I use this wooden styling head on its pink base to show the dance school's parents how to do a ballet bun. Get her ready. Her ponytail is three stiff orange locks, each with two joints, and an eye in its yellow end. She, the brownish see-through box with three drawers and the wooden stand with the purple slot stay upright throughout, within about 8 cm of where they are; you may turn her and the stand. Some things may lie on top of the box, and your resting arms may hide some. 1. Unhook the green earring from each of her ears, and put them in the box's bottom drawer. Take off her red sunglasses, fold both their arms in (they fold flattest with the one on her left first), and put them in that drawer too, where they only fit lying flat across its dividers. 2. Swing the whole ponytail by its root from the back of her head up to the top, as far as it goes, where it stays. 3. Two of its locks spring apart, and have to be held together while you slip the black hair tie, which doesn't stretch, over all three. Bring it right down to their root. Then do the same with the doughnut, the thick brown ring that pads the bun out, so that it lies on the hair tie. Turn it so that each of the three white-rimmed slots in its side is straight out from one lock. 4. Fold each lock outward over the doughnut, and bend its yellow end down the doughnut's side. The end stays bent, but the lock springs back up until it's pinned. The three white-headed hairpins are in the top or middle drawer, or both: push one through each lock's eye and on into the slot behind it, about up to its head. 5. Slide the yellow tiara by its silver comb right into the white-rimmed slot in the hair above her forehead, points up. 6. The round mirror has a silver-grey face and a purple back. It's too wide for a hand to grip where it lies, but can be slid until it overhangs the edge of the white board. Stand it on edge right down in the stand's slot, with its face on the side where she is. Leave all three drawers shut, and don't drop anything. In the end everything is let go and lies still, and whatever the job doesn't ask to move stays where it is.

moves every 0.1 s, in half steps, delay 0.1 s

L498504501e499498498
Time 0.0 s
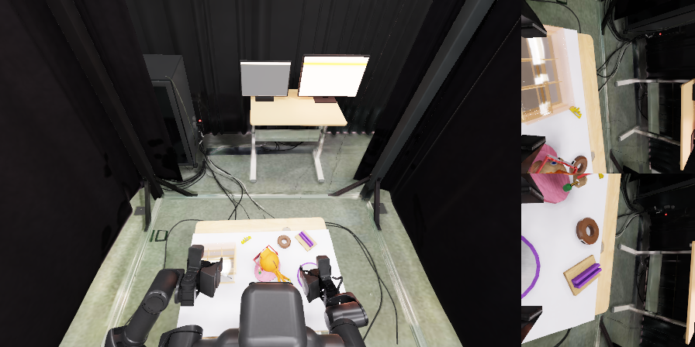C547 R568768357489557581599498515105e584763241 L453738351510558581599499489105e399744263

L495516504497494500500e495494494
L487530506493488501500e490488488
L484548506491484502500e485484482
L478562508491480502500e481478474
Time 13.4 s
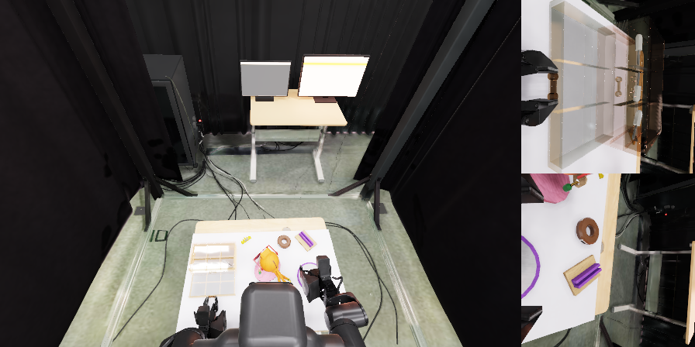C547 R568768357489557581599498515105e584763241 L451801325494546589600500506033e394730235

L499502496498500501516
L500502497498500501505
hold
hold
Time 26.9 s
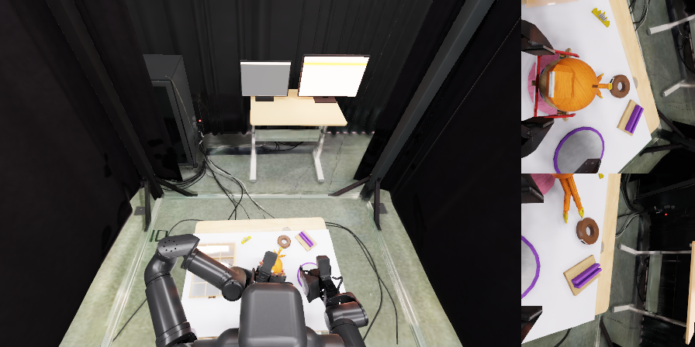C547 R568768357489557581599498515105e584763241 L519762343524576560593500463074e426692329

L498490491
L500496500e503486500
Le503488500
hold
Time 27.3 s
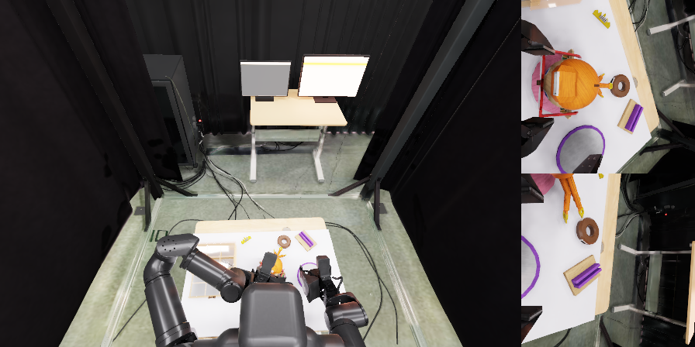C547 R568768357489557581599498515105e584763241 L518760342524576560593500463074e426690329

hold
hold
L494502500e496500498
L483508504503500500500e484500493
L468514511510502499500e470500486
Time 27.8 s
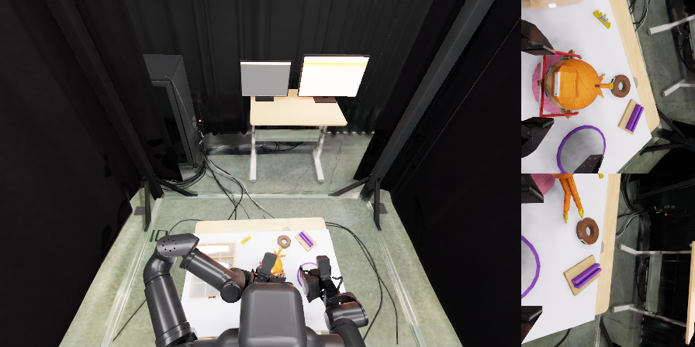C547 R568768357489557581599498515105e584763241 L518760342524576560593500463074e425689328

L452520511513504500500e458500478
L441526505513504500500e447498471
L435526497512506498500e441500464
L433526486512508498500e436500458
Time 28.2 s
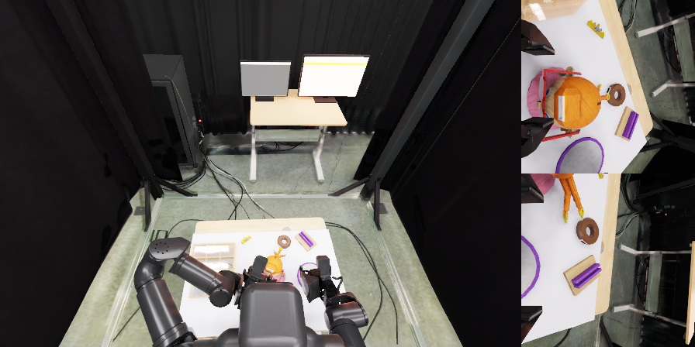C547 R568768357489557581599498515105e584763241 L508764344527570566591503459074e416690324

L434522474510510497500e436502452
L442518462508510494500e438502448
L450510456506508492500e442506447
L462504451506508492500e449508449
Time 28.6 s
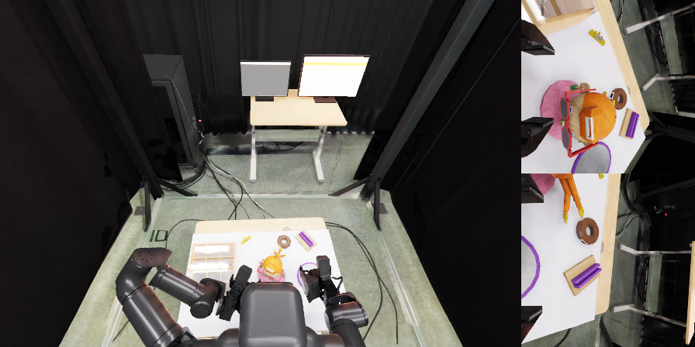C547 R568768357489557581599498515105e584763241 L497767338535563570588503453074e404690314

L473500452505508491500e457508452
L482498457502506490500e465506459
L487496466502504493500e474504467
L493496480e485502479
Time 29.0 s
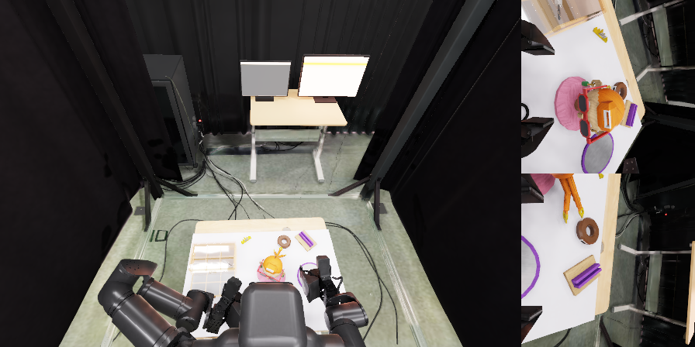C547 R568768357489557581599498515105e584763241 L492766330543557570585499448074e396691305

L496498493e492500491
hold
hold
hold
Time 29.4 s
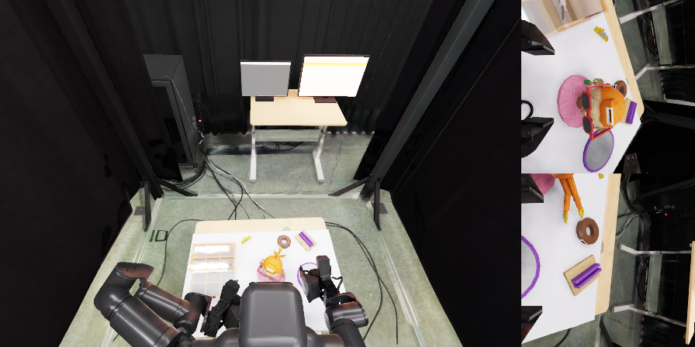C547 R568768357489557581599498515105e584763241 L492766328544557570585498448074e394692303

hold
L500506506e501502502
L500522521502500499500e509508514
L499540543506502498500e520516527
L502556558512504498500e531526540
L505566569513504497500e540538545
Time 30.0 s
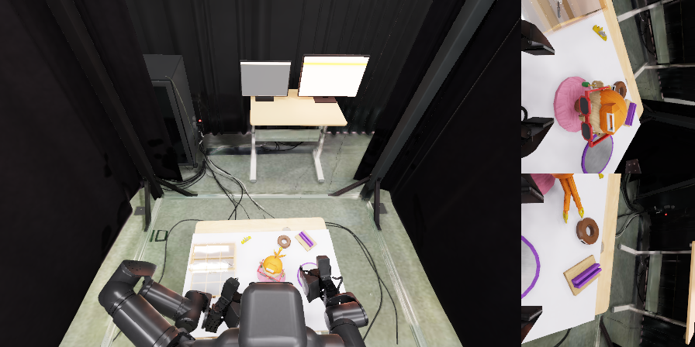C547 R568768357489557581599498515105e584763241 L492771333546554571585498447074e397694307

L515570571515508496500e546546545
L524566569518510493500e550552544
L532558560518512490500e552556540
L537548547517514489500e550554531
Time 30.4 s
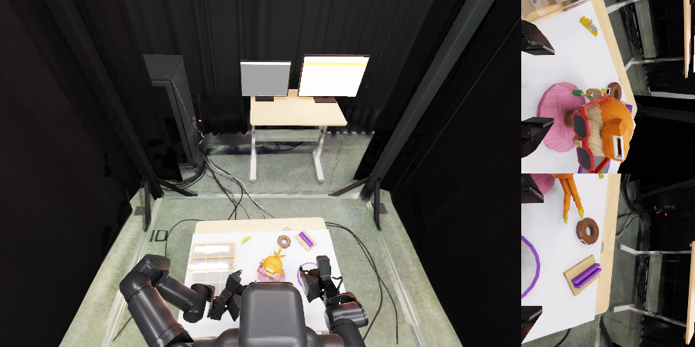C547 R568768357489557581599498515105e584763241 L496784346553544573581500441074e406703315

L539536537514512488500e545548522
L535526526511510491500e536540514
L523514515508506494500e522524508
L508504506e511510504
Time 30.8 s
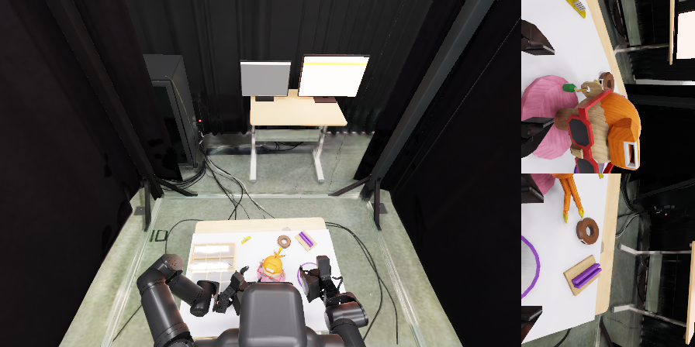C547 R568768357489557581599498515105e584763241 L503790352561534571576500435074e414711320

L504500502
hold
hold
hold
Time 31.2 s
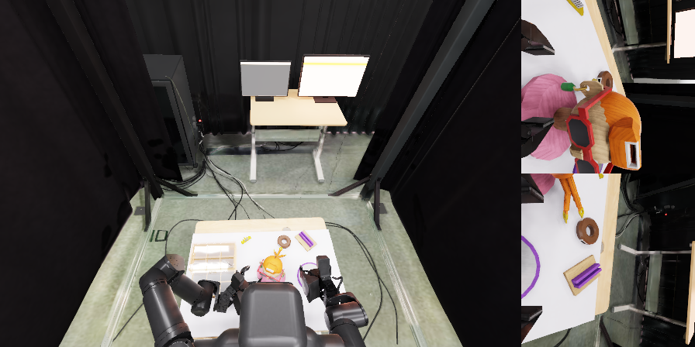C547 R568768357489557581599498515105e584763241 L504791353562532571575500434074e415713320

L501500502500500500460
L500500500500500500460
L500500500500500500464
L500500500500500500483
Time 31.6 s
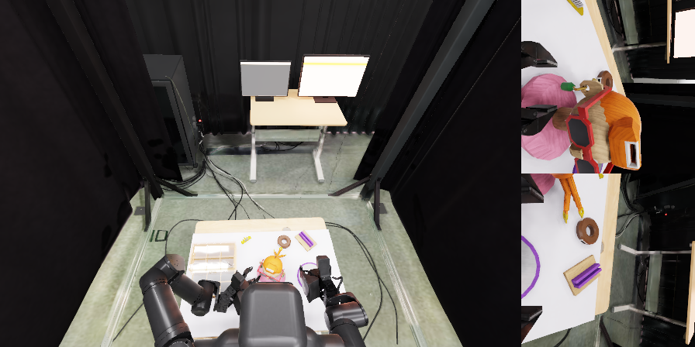C547 R568768357489557581599498515105e584763241 L504791353562532571575500434041e415713320

L500500500500500500493
hold
hold
hold
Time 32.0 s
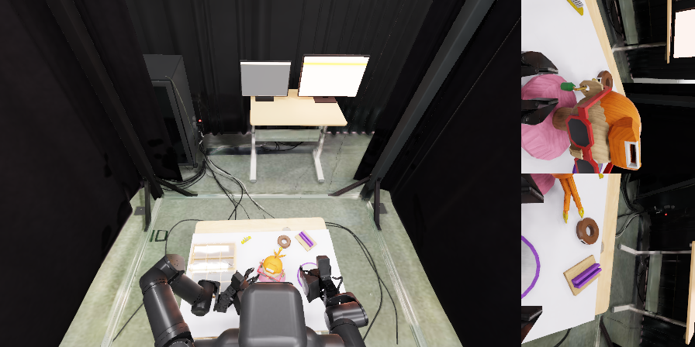C547 R568768357489557581599498515105e584763241 L504791353562532571575500434029e415713320

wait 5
L505502506
L509504511
L513504512
L513504512
L512504511
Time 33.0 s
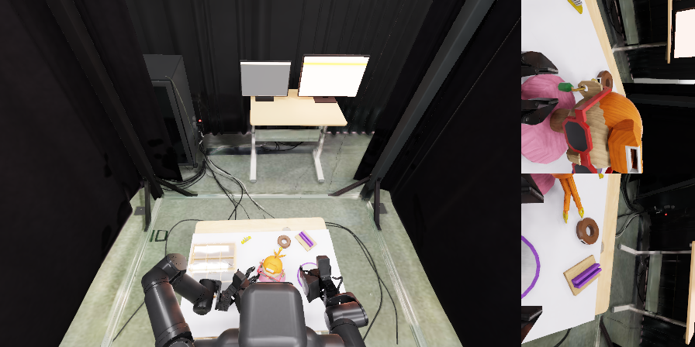C547 R568768357489557581599498515105e584763241 L505792355562533571575500434029e417713321

L511502509
L509502508
L509502508
L506502508
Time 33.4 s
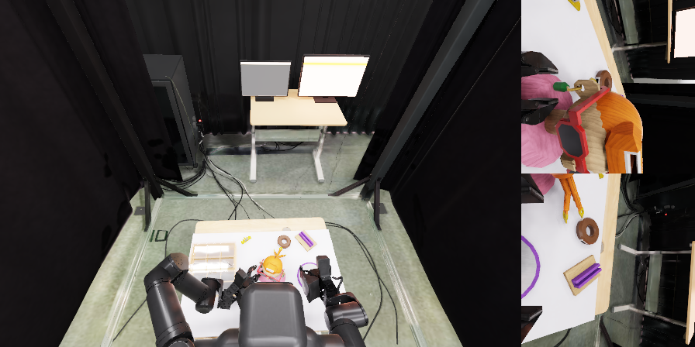C547 R568768357489557581599498515105e584763241 L507792357562532571575500434029e418714322

L505502506
L507502505
L505502503
L505502503
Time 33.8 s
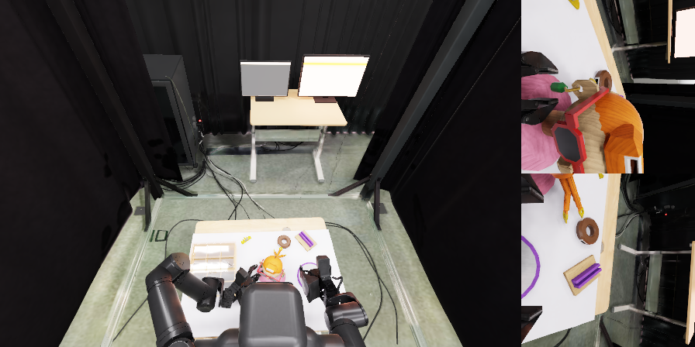C547 R568768357489557581599498515105e584763241 L508793358562532571575500434029e419714322

L504502505
L507502505
L507502505
L505502503
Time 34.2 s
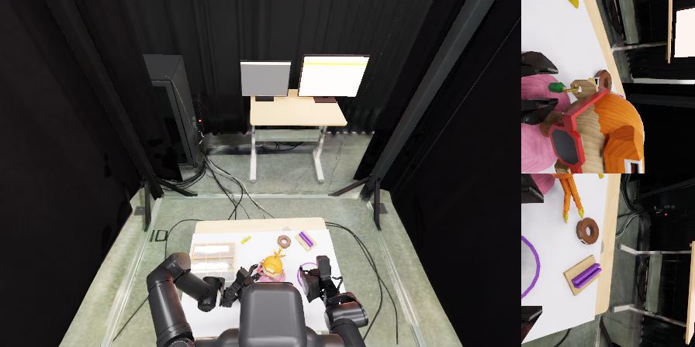C547 R568768357489557581599498515105e584763241 L509793359562532571575500434029e420715322

L504502505
L504502505
L507502505
L507502505
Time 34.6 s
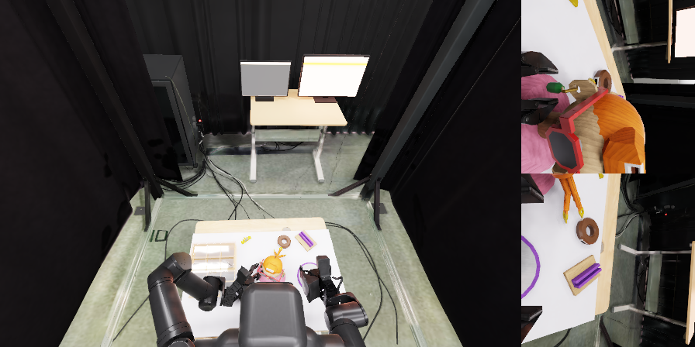C547 R568768357489557581599498515105e584763241 L509794360562532571575500434029e420715323

L507502505
L503500503
L503500500500500500494
L501500502500500500494
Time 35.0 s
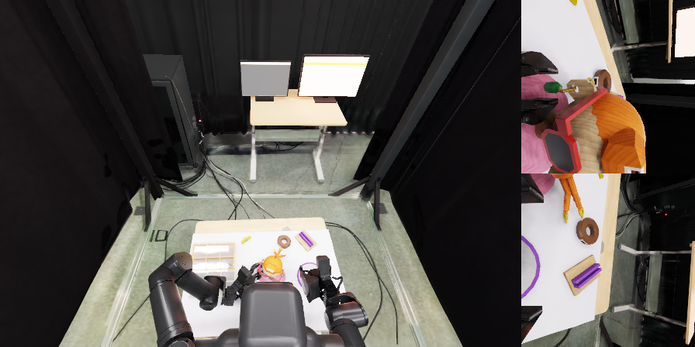C547 R568768357489557581599498515105e584763241 L510794360562532571575500434029e421715323

L501500502500500500488
L502500499500500500488
L502500499500500500488
L500500500500500500491
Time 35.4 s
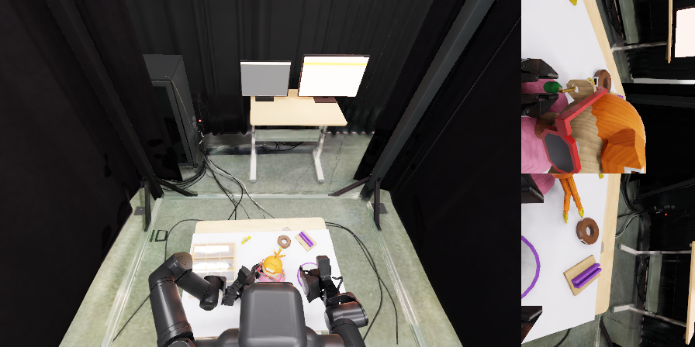C547 R568768357489557581599498515105e584763241 L510794360562532572576500434016e421716323

L500498500500502500492
L500500500500502500493
L498500501500500500495
L497502500500498500504
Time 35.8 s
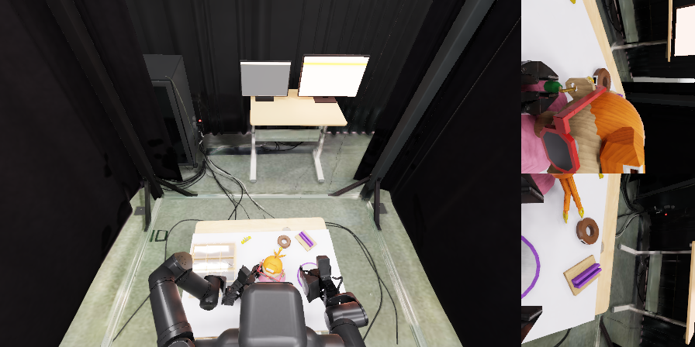C547 R568768357489557581599498515105e584763241 L511794360563532571575500434013e421715323

hold
hold
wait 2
L498494494
L494488487
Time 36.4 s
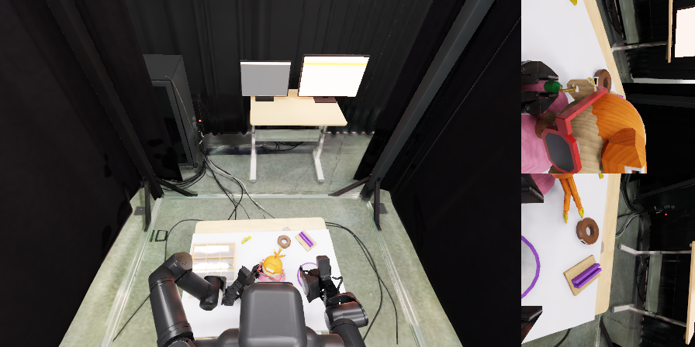C547 R568768357489557581599498515105e584763241 L510794360562532571575500434013e421715323

L493486482
L492486481
L489490483
L485496489
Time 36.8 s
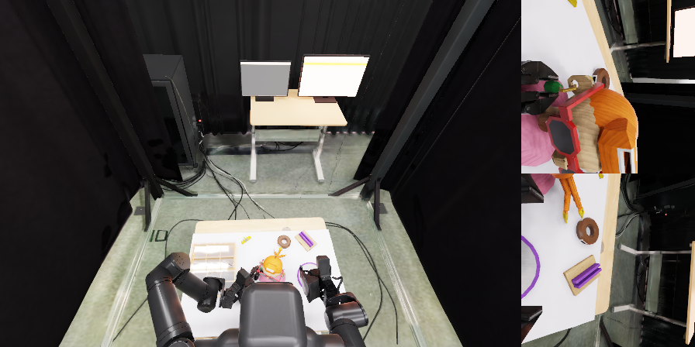C547 R568768357489557581599498515105e584763241 L509791357562532571575500434013e419714322

L485500492
L488498492
L489498493
L491498495
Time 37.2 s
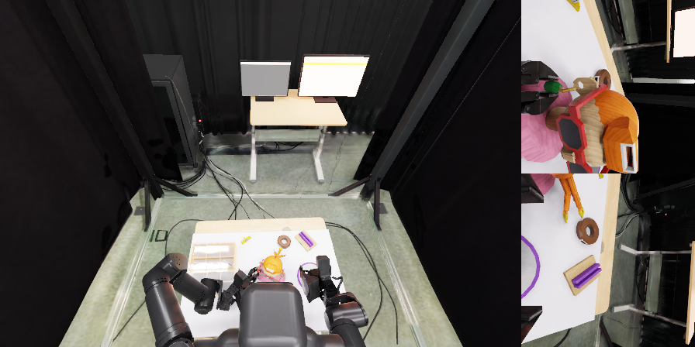C547 R568768357489557581599498515105e584763241 L506791355562532571575500434013e417713321

L491500495
L491498495
L492500496
L493498498
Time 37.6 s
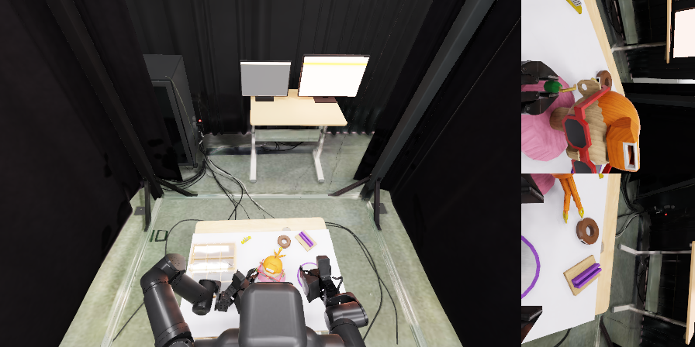C547 R568768357489557581599498515105e584763241 L505791354562532571575500434013e416713320

L495500497
L493500495
L493500495
L493500495
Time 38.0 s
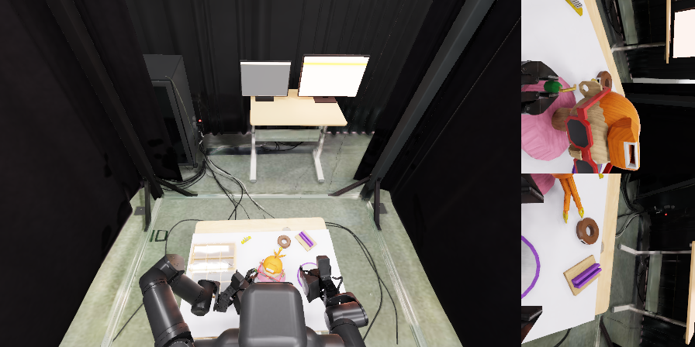C547 R568768357489557581599498515105e584763241 L504790353562532571575500434013e415713320

L495498497
L493498498
L493498498
L495500497
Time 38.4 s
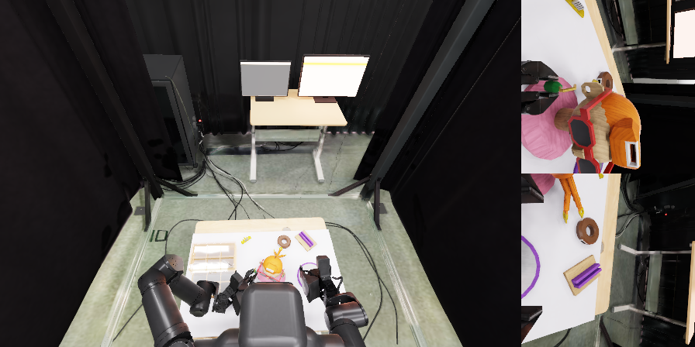C547 R568768357489557581599498515105e584763241 L502790353562532571575500434013e414712320

L495500497
L493500498
L496500498
hold
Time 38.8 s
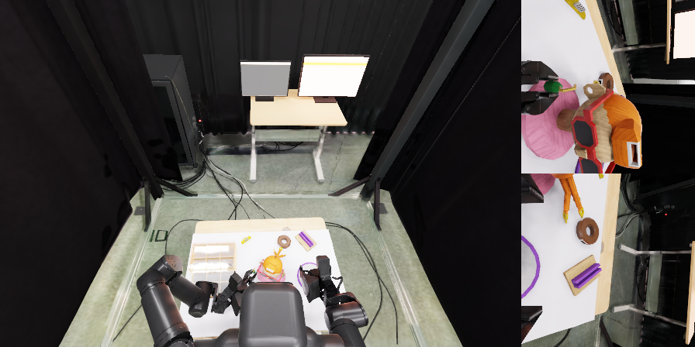C547 R568768357489557581599498515105e584763241 L501791352562532571575500434013e413712319

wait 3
L488498495495506509500
L478500490490512516500
L471498490490512519500
L470498489491512521500
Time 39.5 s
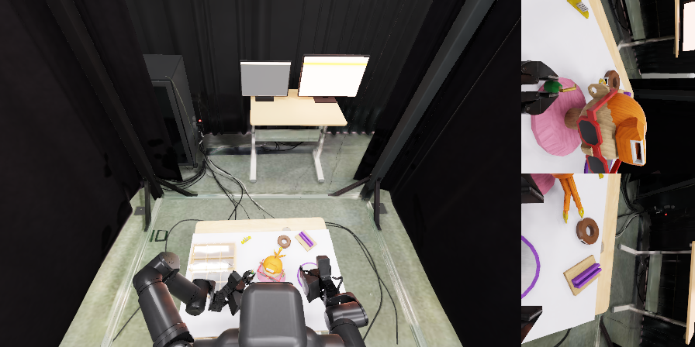C547 R568768357489557581599498515105e584763241 L499790351563540566572502430013e412705320

L470498489490514522500
L470498489488514520500
L482498494495508512500
L484498493495508512500
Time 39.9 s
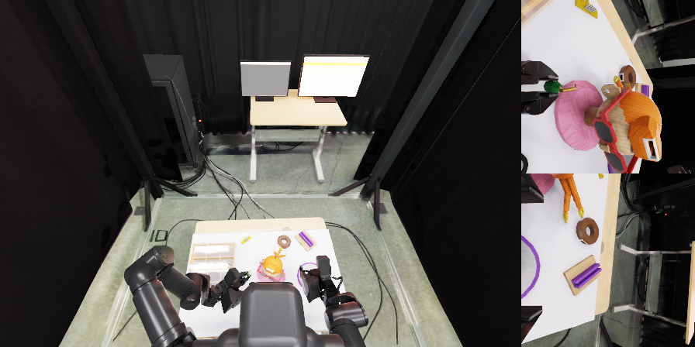C547 R568768357489557581599498515105e584763241 L493790348563553557564506424013e410692320

L477502488491512518500
L471498490491512521500
L471498490488512520500
L473498489488514520500
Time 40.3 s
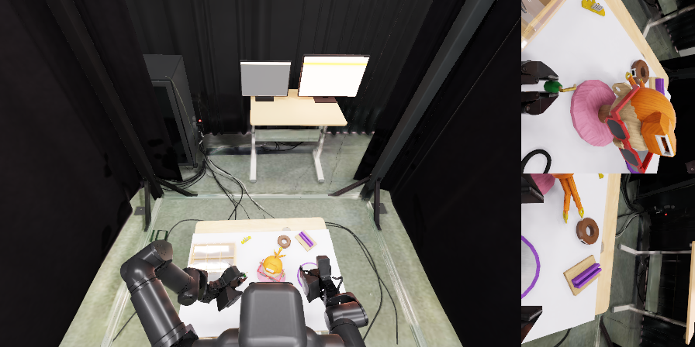C547 R568768357489557581599498515105e584763241 L489790346560563549557509419013e412683320

L471498490491514521500
L470498489491514521500
L470498489491512521500
L471498490491512521500
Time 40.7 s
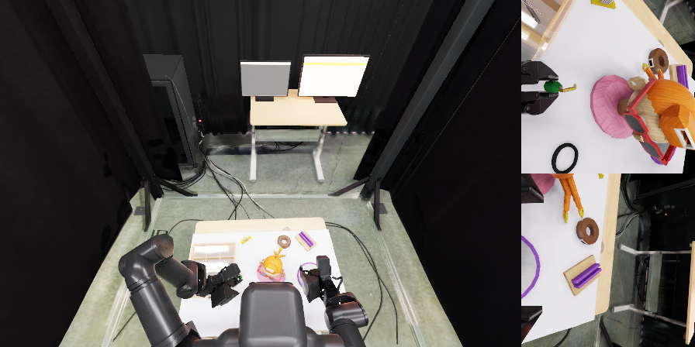C547 R568768357489557581599498515105e584763241 L483790344555575538548510413013e416672319

L471500488488514520500
L471498490488514520500
L471498490491512521500
L471498490491512521500
